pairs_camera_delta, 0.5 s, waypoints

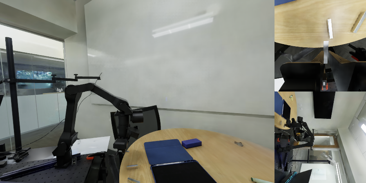R -72 311 586, 1 100 7, -8 7 -99, 7. Camera 436, -4 -100 -7

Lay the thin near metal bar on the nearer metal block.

position x=+61 y=+41 z=-94 rotation rx=+0.7 ry=+19.0 rz=+1.4 grip=-7
